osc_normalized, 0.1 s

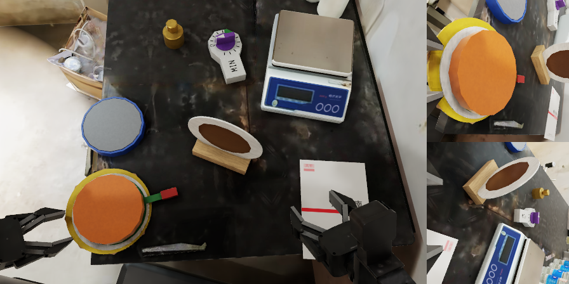R 304 -196 123, 66 48 -58, 59 -81 0, 70. L 158 262 17, 52 -65 -56, -78 -62 0, 50. Camera 155 -53 719, 35 9 -93, 25 -97 0

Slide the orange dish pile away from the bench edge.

[0.000, 0.000, 0.000, 0.000, 0.000, 0.000, -0.31, 0.014, -0.017, 0.004, 0.000, 0.000, 0.000, 0.07]
